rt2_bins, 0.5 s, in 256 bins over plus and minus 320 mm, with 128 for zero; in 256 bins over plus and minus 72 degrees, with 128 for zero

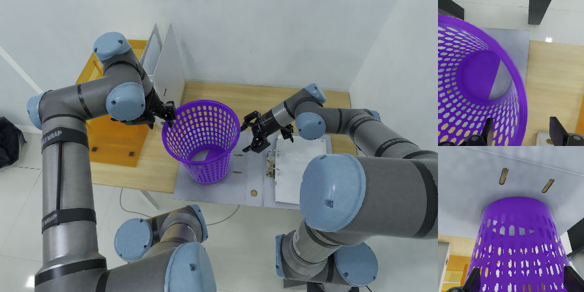R 389 20 154, -21 73 -65, -96 -28 0, 87. L 336 272 314, 2 -11 -99, -8 99 -11, 61. Camera -112 5 992, 49 10 -87, 10 -99 -5

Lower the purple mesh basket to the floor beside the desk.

0 128 128 128 128 128 128 0 128 128 128 128 129 128 76
